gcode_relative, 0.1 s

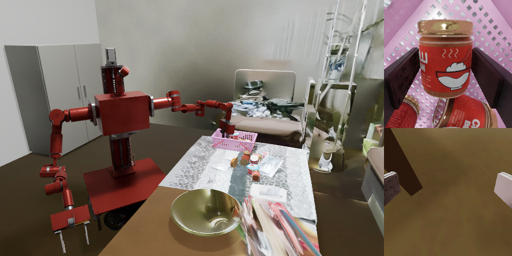R 611 -405 -67, 74 0 -67, -1 -100 0, 94. L 152 770 38, -1 -10 -99, -100 9 0, 49. Base. Head 74 42. Camera 1666 -380 847, -82 46 -34, 49 87 0

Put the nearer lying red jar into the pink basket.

T2 G91 G1 X0.2 Y0.0 Z0.4 A0.0 B0.0 C0.0 S62.5
